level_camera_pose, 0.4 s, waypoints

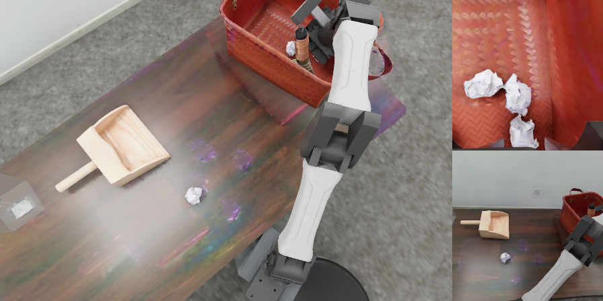R 276 708 466, -9 88 47, 68 -29 67, 52. Camera 757, 0 97 25, 100 0 0
R569677366491588547568471567052

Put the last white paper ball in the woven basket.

R570651362482577561575471559052
